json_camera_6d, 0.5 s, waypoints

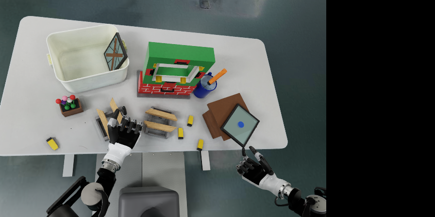R 306 146 710, -9 -95 31, -18 32 93, 36, tips -65 119 176, -73 175 192, -67 123 143, -86 121 132, -107 126 124. L -133 3 605, -14 -98 -15, 29 -19 94, 31, tips 31 112 191, 33 179 200, 40 128 150, 61 130 141, 82 136 135. Camera 748, 20 -31 -93
{"right": {"position": [0.306, 0.146, 0.710], "rotation": [0.979, -0.029, 0.202, -0.182, 0.321, 0.930], "gripper": 0.036, "thumb": [-0.065, 0.119, 0.176], "index": [-0.073, 0.175, 0.192], "middle": [-0.067, 0.123, 0.143], "ring": [-0.086, 0.121, 0.132], "little": [-0.107, 0.126, 0.124]}, "left": {"position": [-0.133, 0.003, 0.605], "rotation": [0.946, -0.091, -0.311, 0.291, -0.187, 0.938], "gripper": 0.031, "thumb": [0.031, 0.112, 0.191], "index": [0.033, 0.179, 0.200], "middle": [0.040, 0.128, 0.150], "ring": [0.061, 0.130, 0.141], "little": [0.082, 0.136, 0.135]}}

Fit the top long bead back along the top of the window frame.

{"right": {"position": [0.306, 0.146, 0.710], "rotation": [0.979, -0.029, 0.202, -0.183, 0.321, 0.929], "gripper": 0.041, "thumb": [-0.065, 0.119, 0.176], "index": [-0.073, 0.174, 0.192], "middle": [-0.067, 0.123, 0.143], "ring": [-0.086, 0.121, 0.132], "little": [-0.107, 0.126, 0.124]}, "left": {"position": [-0.145, 0.041, 0.622], "rotation": [0.627, -0.488, -0.607, 0.628, -0.143, 0.765], "gripper": 0.036, "thumb": [0.031, 0.113, 0.191], "index": [0.033, 0.179, 0.200], "middle": [0.040, 0.128, 0.150], "ring": [0.061, 0.130, 0.141], "little": [0.082, 0.136, 0.135]}}
